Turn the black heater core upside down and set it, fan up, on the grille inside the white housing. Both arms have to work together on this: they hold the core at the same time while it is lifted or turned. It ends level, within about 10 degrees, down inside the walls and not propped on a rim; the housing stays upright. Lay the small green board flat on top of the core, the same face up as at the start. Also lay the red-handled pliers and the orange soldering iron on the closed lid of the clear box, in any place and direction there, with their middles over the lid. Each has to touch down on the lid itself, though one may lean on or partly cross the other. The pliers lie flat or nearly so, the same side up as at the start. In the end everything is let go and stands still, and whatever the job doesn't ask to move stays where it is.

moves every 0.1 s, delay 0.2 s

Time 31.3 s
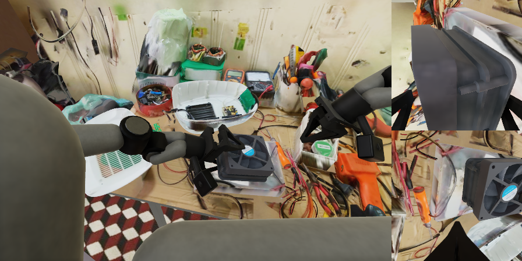C546 R561593323453588502412453490000e619521257 L522607322587548511452587498090e418543275

L486500499
L488499500e495499492
L492499500e495501494
L494499499
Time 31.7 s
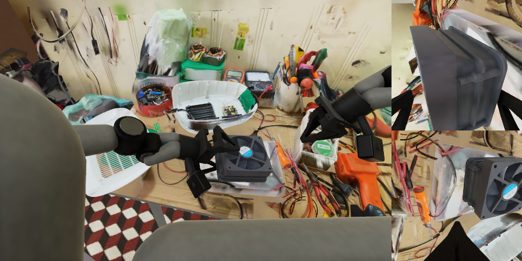C546 R561593323453588502412453490000e619521257 L518608322587549511451587497090e417542273

L495497497
L494497498
L493496500
L493497500
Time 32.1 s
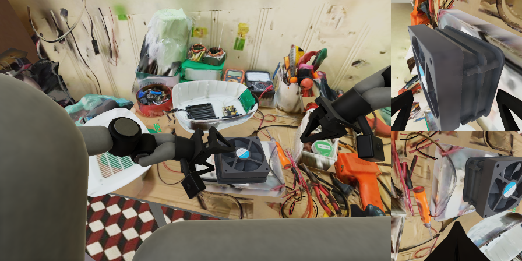C546 R561593323453588502412453490000e619521257 L516608321587549511451587496090e416542272

L495497501
L497498500
L498498500e498502497
L498498500
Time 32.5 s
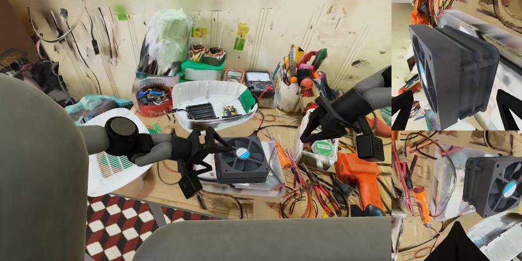C546 R561593323453588502412453490000e619521257 L515607321587549511451587496090e416541271

L498501498
L498502497
L498502498
hold
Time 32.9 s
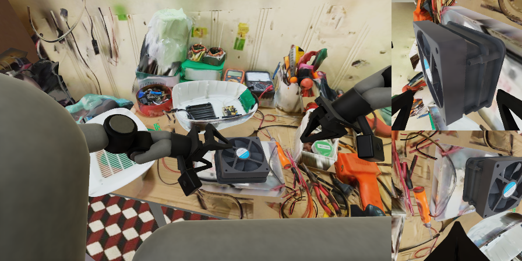C546 R561593323453588502412453490000e619521257 L515606322587548511452588498090e415542271

hold
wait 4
R493506499499500501500 L494497500501500506500
R486513498498501503500 L488493500501500512500
R480516497496501505500 L488490502502500516481
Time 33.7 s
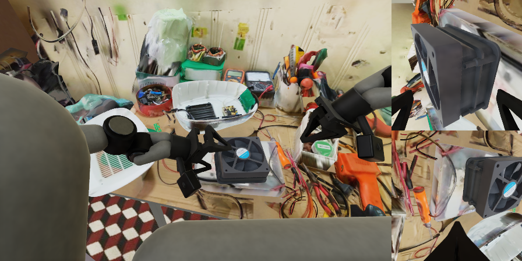C546 R561593323454589503412454490000e620523258 L513607321585552511448586498090e415540270

R479517497496501505500 L491493502502500518481
R479515498496501506500 L493494500502500518471
R480515497496501505500 L493493502503499518481
R481516498496501505500 L496494502502499517471
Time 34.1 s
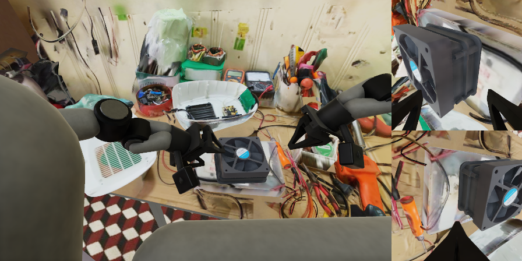C546 R555599323450587500414450492000e622533259 L509605321571569511431572500065e415533268

R482517497496501505500 L499494503502499517481
R486514498497501504500e498518503 L503498502503499518471
R489512498e498511503 L508501501502500517481
R494508502 L508503500501500517482
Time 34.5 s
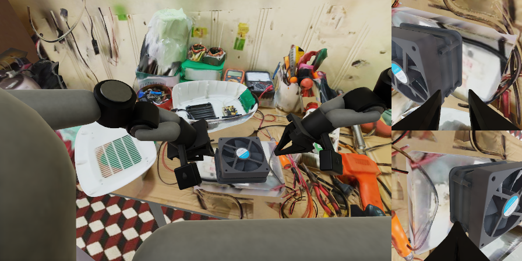C546 R548606322445584496416445496000e622545261 L506604321550586514413550500024e416528269

R495505503 L507504502502500517492e516494520
R497506501 L508508501502500515500e518496522
R497506500 L509512504502500514500
R495505500 L510508504501499508500
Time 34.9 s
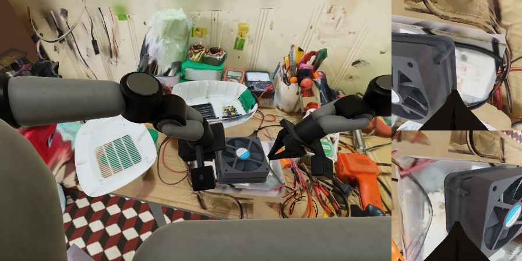C546 R545608322444583496417444495000e621549262 L509607320526595515404527502000e421527275

R492504499 L513502501
R491500498499500501500 L511499501500500499500
R492498498499500503500 L510498500500500498500
R491496497499500503500 L511497499500501497500
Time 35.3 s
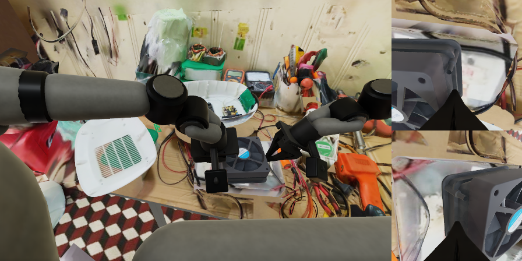C546 R544610322444583496417444496000e621551262 L512609321517597517401517502000e425529282

R489495496499500504500 L514496498500501496500
R490495496499500504500 L513497498499501496500
R490495497499500504500 L512498498499501496500e505497504
R490494497499500504500 L512498498499501496500e505497504
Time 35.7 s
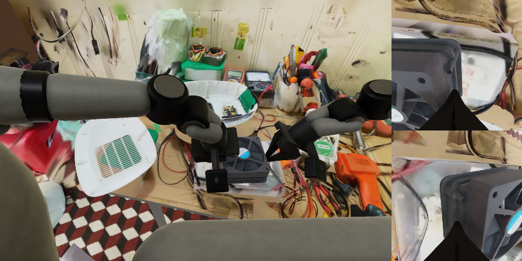C546 R543610322445583496417444496000e621551263 L512609321516597517401516502000e426528282

R490494497499500504500 L513496498500501496500
R490494497499500504500 L512497498500501496500
R489495496499500504500 L512496499500500496500
R490495496499500504500 L512496499500501496500
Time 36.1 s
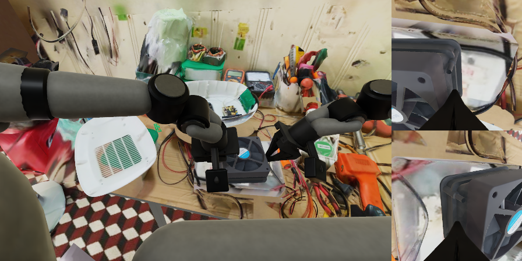C546 R543610322445583496417444496000e621551263 L512609321516597516401516502000e426528282

R490494496499499504500 L512496499500501496500
R490494496499499504500 L512497498500501496500
R490495496499499504500 L512497498500501496500
R490495496499499504500 L512496499500501496500
R490495496499499504500 L512496499500501496500
R490495496499499504500 L512497498500501496500
R490495496499500504500 L512497498500501496500
R488493495499499505500 L514495497500502496500
R485490495500498506500 L516493496501503495500
R486477495500498506500 L515481495501503495500
R486465494499498506500 L515468494500503495500
R485446494500499506500 L515449496500503496500
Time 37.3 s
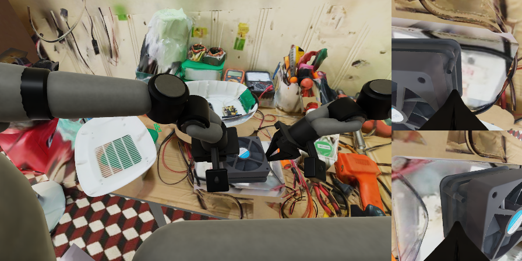C546 R543609321445583496417445496000e621548262 L512609320517597516401516502000e426526281

R486435494500500505500 L514438498501504496500
R483433500500499505500 L512436503502505496500e504466488
R480437507500499506500 L510439509502505496500e506470490
R475459517500500507500e493505518 L505460519501505496500
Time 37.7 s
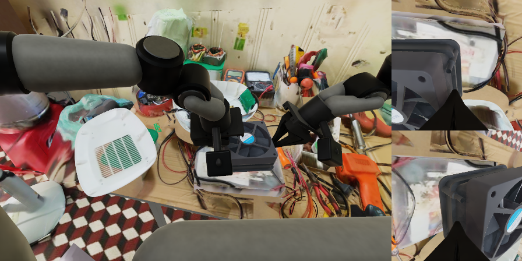C546 R543589322445584497416445498000e621538263 L512589321517597516401517503000e426518278

R473478524501499506500e490521527 L503481526500504496500
R471485527501498505500 L502493527498503496500
R477486516500498506500 L507493515499503496500
R477486516500499506500 L507493515500503496500
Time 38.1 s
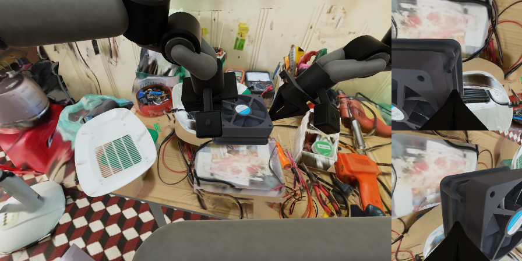C546 R539582331445583499417445498000e618539268 L508580331517597517401516506000e427513277

R476490521499499505500 L505494521500504496500
R472490527500499505500 L502494531500503496500
R477489516500498505500 L506495518500503496500
R478489517501498504500 L507494518500503496500
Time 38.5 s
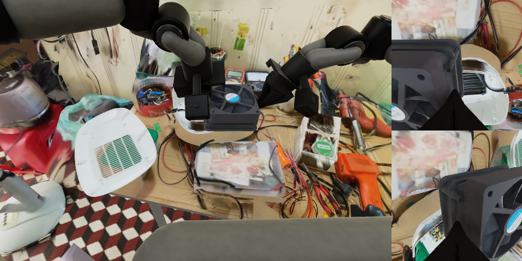C546 R533581343444583500417444500000e612547279 L503579343516597516401515507000e429516281

R478491524501499504500 L506493523500504496500
R474492528501499504500 L504492531500503496500
R479493515501498503500 L507495517500503496500
R479492516501498503500 L507495518500503496500
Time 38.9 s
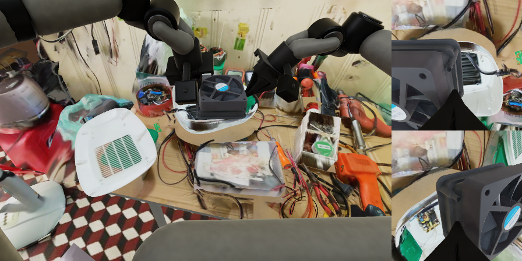C546 R529580352443582502418443501000e606550286 L499579352517597516402515508000e431519285

R478492524501498503500 L506493524500504496500
R474491529501499503500 L504492532501503496500
R480491516501498503500 L507495518500503497500
R481498515501498503500 L508503517500503497500
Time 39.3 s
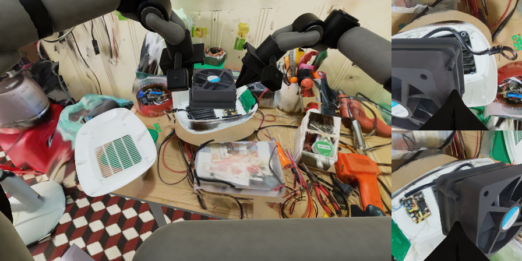C546 R524581363443582502418443502000e598552294 L494579363517597516402516509000e435522291

R481506521501499503500 L507509522500504496500
R478508524501500503500 L507512525500503495500
R483515513502499503500 L509522513500503496500
R490525505502499502500 L510531504500502497500
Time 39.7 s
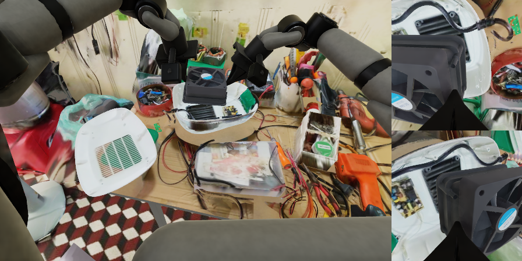C546 R520584371443582502418443503000e589555301 L491582372517597517402515512000e439528296

R498537501e494520498 L505538500
R500529499e497512498 L503525500
R499523499 L505520501
R499523500 L505518504
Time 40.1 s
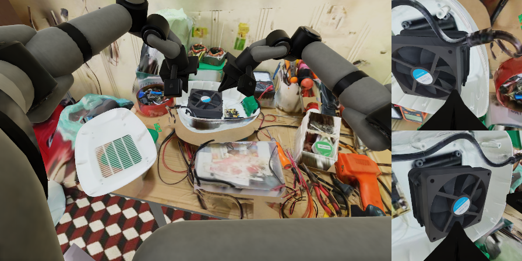C546 R516594374442581504419442501000e583561303 L492594374519597516402516514000e441537300

R499525499 L504522502
R501519498 L504516500
R499512499 L506510502
R499514500 L506507503
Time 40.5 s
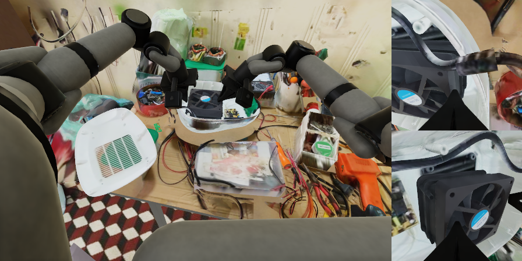C546 R516602374442581504419442500000e581565302 L491603374519597516402516515000e441543300

R500515498 L506506502
R504516497498502499500 L503505500500499499500
R507517497497502497500e505499498 L501502501
R508517497497501497500e505497498 L499500502500499500500
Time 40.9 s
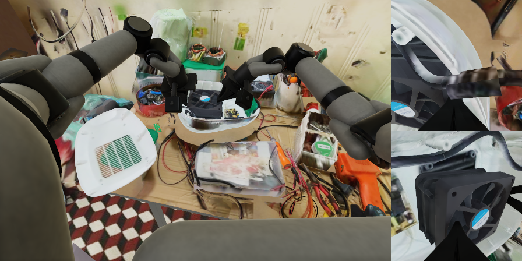C546 R516603375440580505420440498000e580567302 L491606375518597517402516514000e441545300

R510518497497501496500 L498501502
R511519497497502495500 L497500502
R513520497498502495500 L495502502500498501500
R514520498497502495500 L495503501
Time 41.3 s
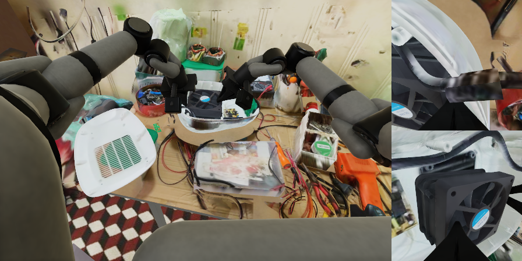C546 R516603375439579505421439499000e580566302 L490607375518597517402515514000e441546300

R515521498497502495500 L495501502
R515520498497503495500 L495501502
R514520498497503495500 L495501502
R514521498497503495500 L495502502
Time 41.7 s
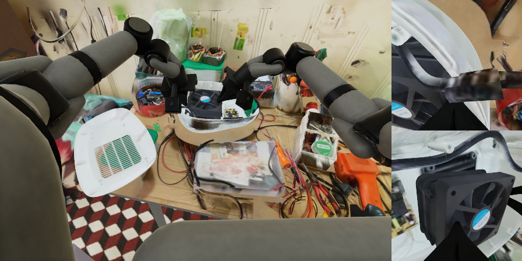C546 R516603374439579505421439498000e580565302 L490607375518597517402515514000e441546300

R514520498497502495500 L495502502
R514520498497502495500 L495502501
R514520498497503495500 L495502501
R514521498497503495500 L495501501
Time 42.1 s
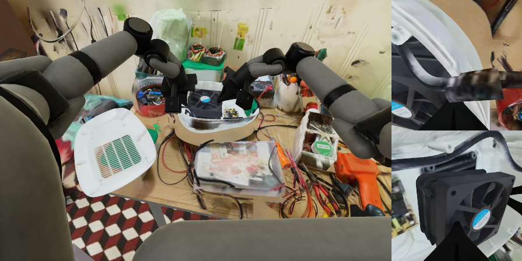C546 R516603374439579505420439498000e580566302 L490607375518597517402516514000e441546300

R514521498497503495500 L496502501
R514521498497502495500 L496501501
R514521498497502495500 L496501501
R514521498497503495500 L496501501
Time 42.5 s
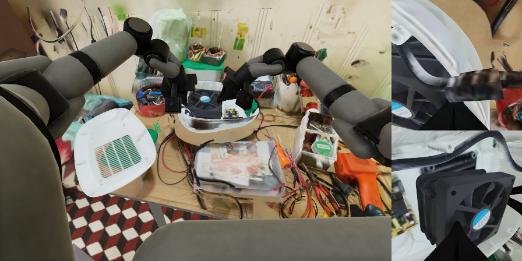C546 R516603374439579505421439498000e580566302 L490607375518597517402516514000e441546300

R514521498497503495500 L496501501
R514521498497502495500e505500497 L496501501
R514520498497502495500 L496501500
R514521498497502494500 L497501500
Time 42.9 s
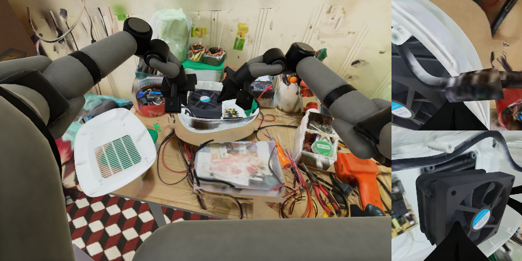C546 R516603375439579505421439499000e580565302 L490607375518597517402516514000e441546300

R515521498497503494500 L497500501
R515521498497503494500 L497500501
R515521498497502494500 L497500501
R515521498497502494500 L497501501
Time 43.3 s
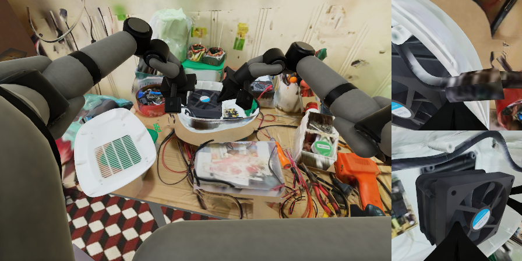C546 R516603375439579505421439498000e581565302 L490607375518597517402516514000e441546300

R500500500500500500500 L500500500
hold
hold
R502502500
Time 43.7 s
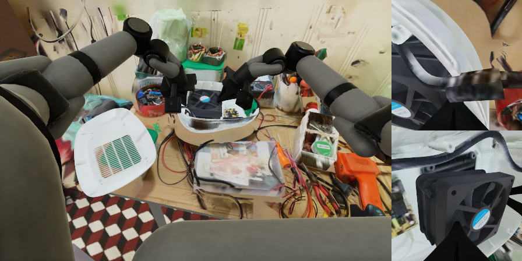C546 R516603374439579504421439498000e580564303 L490607376518597517402516513000e441545300

R502502500
R502494500 L502491499
R502486500 L502483499
R511468492501499496500 L499470500496496499500
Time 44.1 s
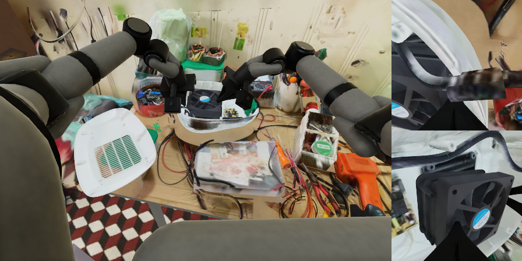C546 R516603374439579504421439499000e581564302 L489607375517597517402515513000e441544300

R517449485503498493500 L499460498492492498500
R536463473506497486500 L496461495490489498500
R550489463507496481500 L493467490489487498500
R556510454504496478500 L487479487487485499514
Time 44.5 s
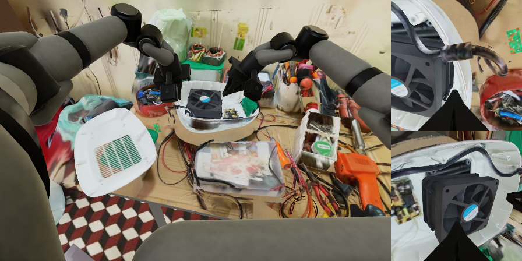C546 R523588368448585507414449493000e592554297 L485595373516598507401516498000e441535299

R556512455504497478500e540469460 L482486485486484499507
R554506455505496479514 L480490485486483498509
R554503457506496479510 L480492484486484498500
R554503457505497482517 L479492483486484499514
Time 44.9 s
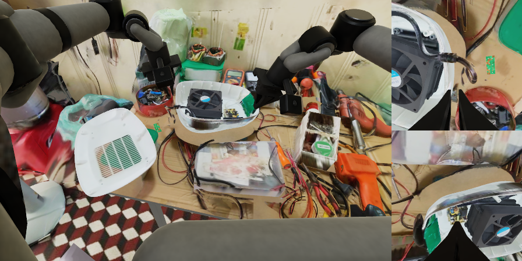C546 R543593352473596510404475485001e607543285 L478591367517598492404515475008e441527297

R552507454503497485510 L480493483486484499512
R552512455501500492516 L479494482487485498518e493489489
R551512456500501498511 L479495481488486498513e493489489
R533509473499501499505 L489494491494492499507
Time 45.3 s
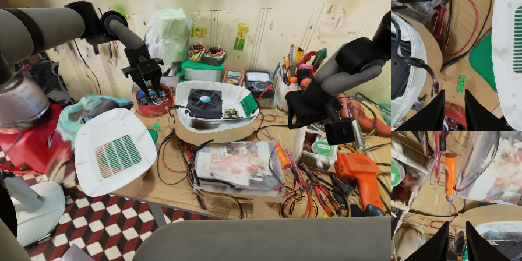C546 R563594334495599517402499478021e617530267 L468590359522594476414507450024e437524293

R512503489 L501493500
R497499501 L510495502
R496499500 L511497502
R497499500 L510497502
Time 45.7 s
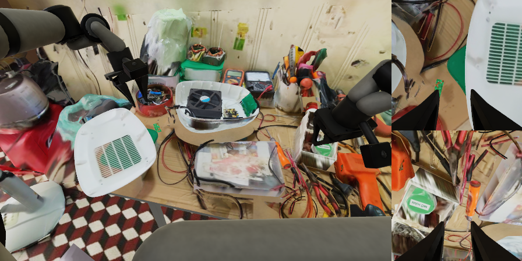C546 R575597325497599516402501479029e618519255 L460590355525592470420502440033e435522290

R497499500 L510497501
R497499500 L508497501
R498499500 L505497501
L503498501
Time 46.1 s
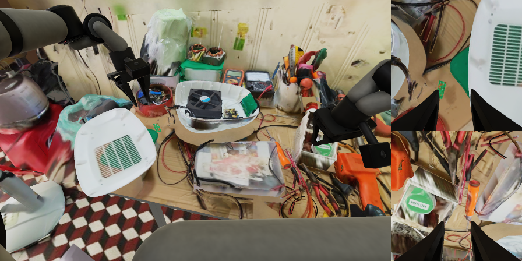C546 R575597325497599516402501479029e618519255 L462589355525592470420503440033e436522290

L502499501
hold
hold
B502504496
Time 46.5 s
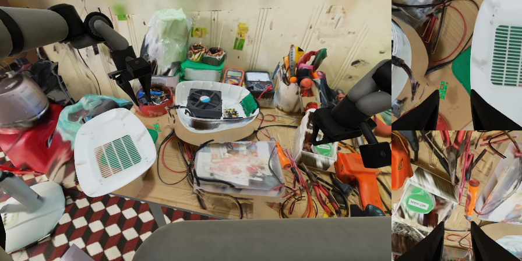C546 R574597325497599516402501479029e618519255 L462589355526592470420503441033e436522290

B505508492
B507512489
B509514488
B510515488
B510515488
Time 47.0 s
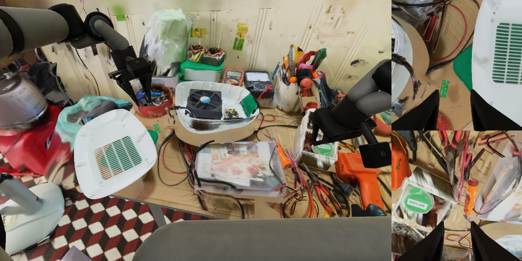C547 R575592327497599516402501479029e619513257 L463584357526592470420503441033e436517292

B510515488
B510515488
B510515488
B510515488
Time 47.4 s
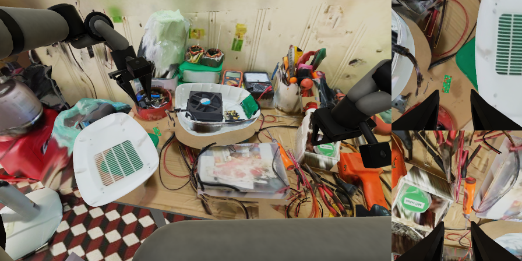C547 R573595326497599516402501479029e616516255 L461586356526592470419503441033e434520291

B510515488
B510516489
B509516488
B509516488
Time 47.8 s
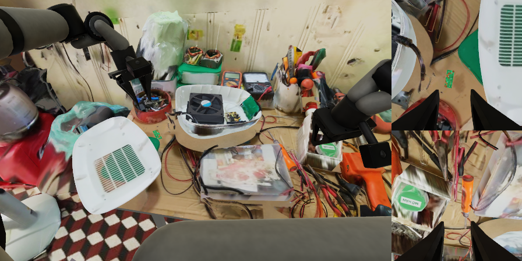C547 R576594324497599516402501479029e620516254 L464586354526592470420503441033e437519289

B510515488
B510515488
B510515488
B510515488
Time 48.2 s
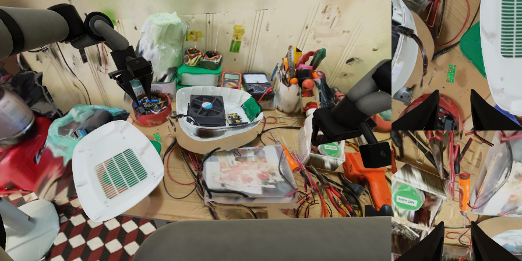C546 R574590324497599516402500480029e618512253 L463582355526592470419503441033e435515290

B510515488
B507511492
B505507495
hold
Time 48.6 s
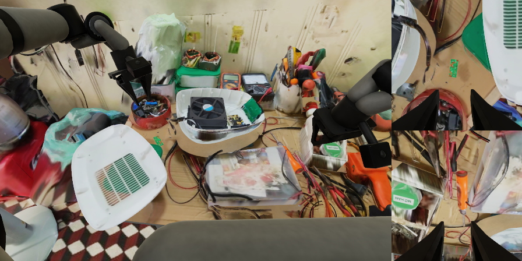C546 R577593327497599516402500480029e621514257 L466585358526592470419503441033e439518293

hold
hold
hold
R500518495504498502500 L503524501
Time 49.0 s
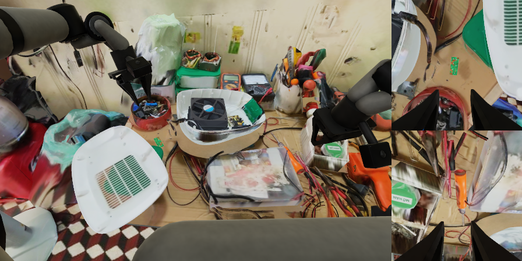C547 R572593325497599516402500479029e616515255 L460585355526592470420503440033e434519290

R501535490508495503500 L506548503
R505547484507494502500 L506564498501506502500
R504546486507495503500 L505564494503511503500
R503534492506496502500 L504543496503508502500
R502523494503497501500 L502526497501504501500
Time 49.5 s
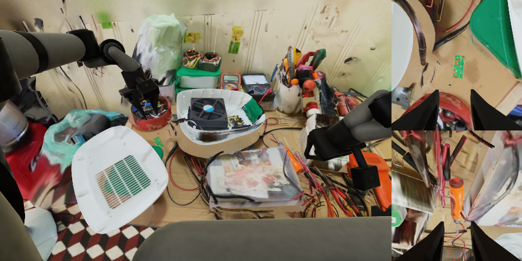C547 R571608323489595529404497471029e616513252 L463606356523594473416505446033e436526294

R501510499 L499510499
R501504498e501505498 L498503499
R502502498e500505497 L497502499
R503498505 L497502499
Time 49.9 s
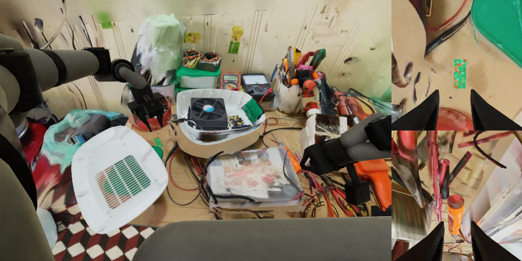C547 R571614321486594531405496469029e616514252 L464612356522594473414505449033e438530296

R503497506 L497502499
R503501500 L497501499
R502502498 L498501499
R502501499
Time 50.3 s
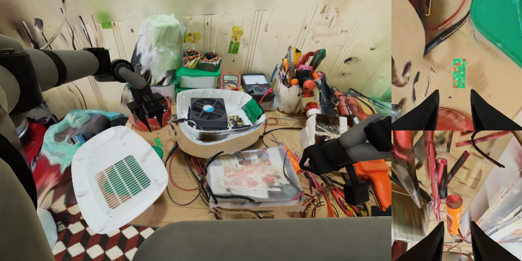C547 R571614322486594532405496469029e616515252 L464612356521594473414505449033e438530296

hold
hold
hold
hold
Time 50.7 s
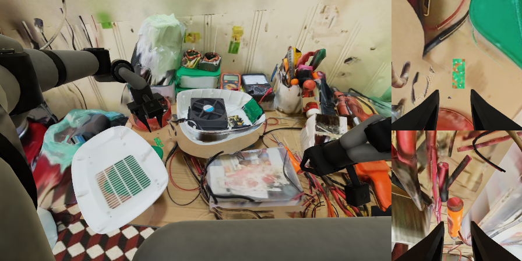C547 R571614322486594532405497469029e616515252 L464612355521594473414505449033e438531296

hold
R500506502 L500509496501502501500
R501512504 L500518493501504501500
R499517505 L504522491500503500500
R498519506 L505523491499502500500
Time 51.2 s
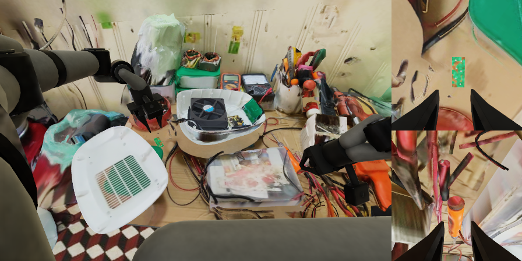C547 R572615322486594532405497468029e617516252 L463614356520595475413505450033e438531296

R497516506 L505517493
R498512506 L505513496
R498508505 L504510498
R499506504 L504508498
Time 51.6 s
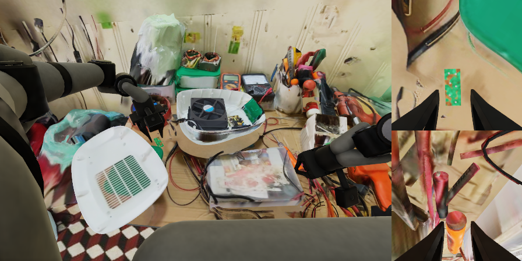C547 R571622324486594531405496468029e618523255 L464622353519594474412505453033e438534296

R500503503500500499471 L503507499
R501501502500500499471 L502506500
R501500501501500500477e497496501 L502504500
R501500501501501500477e496496501 L502503500
